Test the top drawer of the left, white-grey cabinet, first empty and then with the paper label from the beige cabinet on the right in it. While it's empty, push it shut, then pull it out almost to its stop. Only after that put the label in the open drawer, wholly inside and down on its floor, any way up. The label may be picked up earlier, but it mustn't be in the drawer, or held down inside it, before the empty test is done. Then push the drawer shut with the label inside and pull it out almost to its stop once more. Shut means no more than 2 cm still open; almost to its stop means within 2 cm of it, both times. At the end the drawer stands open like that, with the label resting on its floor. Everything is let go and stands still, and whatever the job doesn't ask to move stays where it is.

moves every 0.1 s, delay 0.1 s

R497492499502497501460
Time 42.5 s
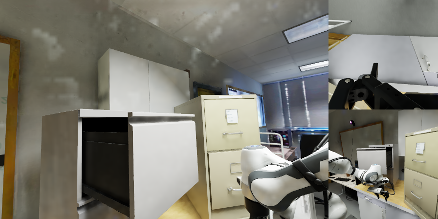C495 R582612389502599512423509437088e623505277

R493484498504494503460
R486469497509487505460
R481455495512482508460
R478445492515479509467
R478442489516478510477
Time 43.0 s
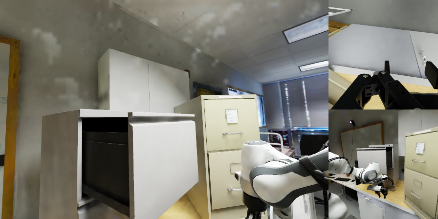C495 R578604390498598519430512430052e626507273

R478443485516477511486
R479445484516477511495
R479446483516477510500
R478446484516477510500
R477446485517477509500
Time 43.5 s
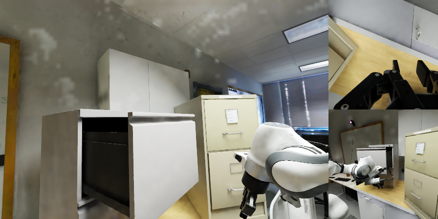C495 R569583388481591536449522417033e640518261

R477447486517477509500
R477447487518478508500
R477446489519478508500
R477445490520479507500
R478445491521479507500
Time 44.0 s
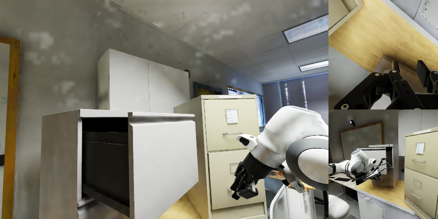C495 R560564385463580548469538413033e652530257

R479444491521480506500
R480444492522481505500
R480443493523482504500
R480443494524483504500
R480443494524484503500
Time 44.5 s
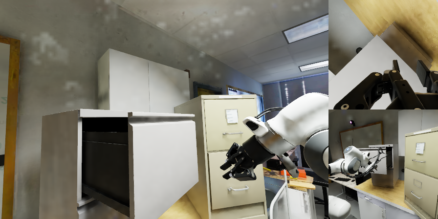C495 R551544381446563556486559421033e661537259

R480443495524484503500e519509523
R480442495525485503500e517505524
R480442495525486503500
R480443495526487502500
R480444496526488502500
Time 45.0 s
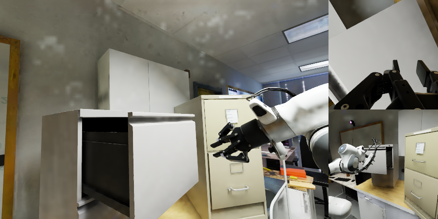C495 R542524379433542562496580441033e666539266

R478446499526489501500
R475448501527490501500
R473453505525492501500
R472458507524493500500
R473464510521494500500
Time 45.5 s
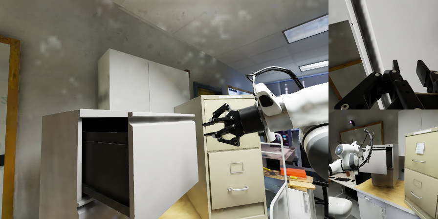C495 R535506376424519563499595470033e666536271

R474468511519495500500
R477473511516496500500
R479476511515497500500
R483480510512498500500
R486482510511499500500
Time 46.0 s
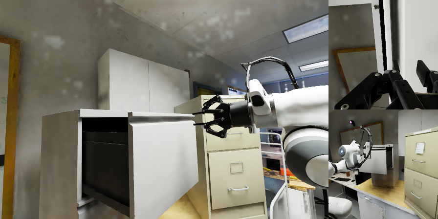C495 R526497377420506560499599490033e661527275

R490485510508500499500
R493487510507500499500
R496489509506501499500
R498490508505501500500
R499492508504501500500
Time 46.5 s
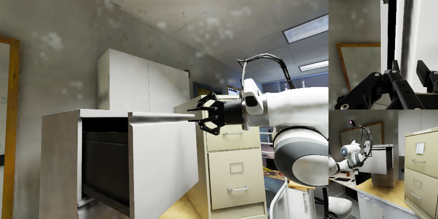C495 R523494377419502559500600497033e657523277

R500494508503501500500
R501494507503501500500
R501494507503501500500
R502494507503501500500
R502495508
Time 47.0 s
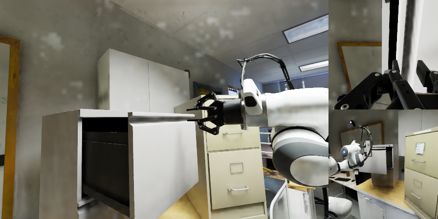C495 R522493377419501559499600498033e656522277

R502495508
R501495507
R501495507
R501495507
R501495507
R501495507
R501495507
R501495506
